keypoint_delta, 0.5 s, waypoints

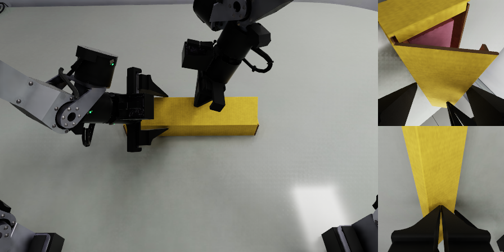R 18 385 372, -37 93 1, 1 1 -100, 0. L -58 408 364, 64 61 47, 0 -61 80, 70. Camera 471, 0 78 62, 100 0 0

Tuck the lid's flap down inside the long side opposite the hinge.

R499498500500500498500500498 L499501506500524480501495496
